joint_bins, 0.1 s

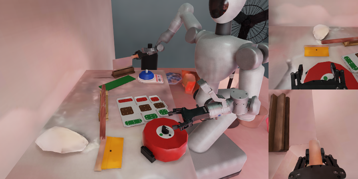R joints 20 116 -83 -106 46 -12 -40, 318 -660 152, 83 -44 -35, 10 -50 86, 28. L joints 4 11 -30 -124 -1 50 -48, 464 320 212, 92 -26 -30, -26 -96 4, 70. Camera 762 745 646, -25 -82 -51, -95 30 -1

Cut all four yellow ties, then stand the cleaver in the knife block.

128 124 126 130 127 128 126 0 128 128 128 128 128 128 128 255
